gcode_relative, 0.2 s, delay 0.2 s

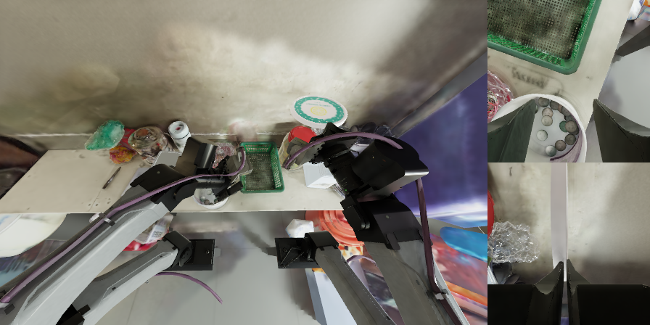R 293 -233 358, 99 13 -6, 6 4 100, 2. L 203 49 174, 31 -65 -69, -94 -34 -10, 60. Camera 0 14 626, 55 -1 -84, -2 -100 1

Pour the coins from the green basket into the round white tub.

T1 G91 G1 X-1.9 Y27.9 Z-5.5 A-0.2 B-0.1 C4.2 S0.0
T2 G91 G1 X6.4 Y23.8 Z13.4 A0.8 B2.4 C7.1 S59.9
